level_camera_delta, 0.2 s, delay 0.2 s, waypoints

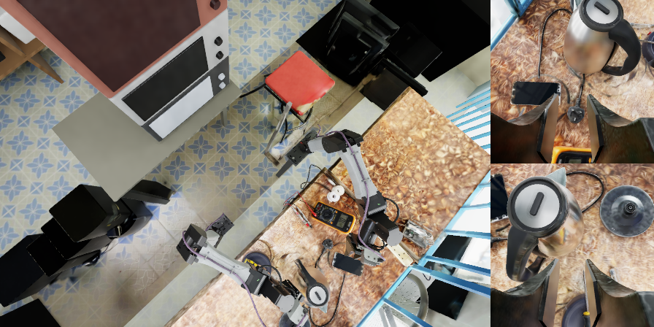R 191 1044 -331, 70 53 -48, -59 5 -80, 29. L 411 1005 -174, -29 43 -86, -95 -2 31, 32. Camera 1271, 0 98 18, 100 0 0

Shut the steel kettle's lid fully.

R500540510484452482502 L500499499500501501499
